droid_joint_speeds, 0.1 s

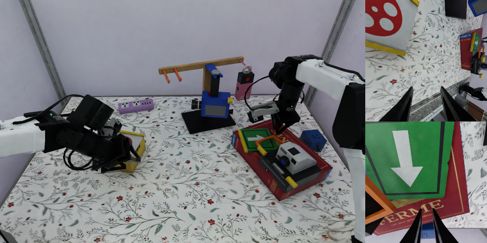R joints 10 131 121 -80 -1 -83, 436 -317 92, -1 1 -100, 100 6 -1, 18. L joints -36 80 55 -33 14 -49, 257 161 131, 28 -50 -82, 7 -84 53, 51. Camera -166 0 647, 76 2 -65, 1 -100 -1

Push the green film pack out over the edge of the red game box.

[0.04, 0.01, 0.00, 0.02, -0.01, 0.03, 0.81, 0.00, 0.00, 0.00, 0.00, 0.00, 0.00, 0.45]
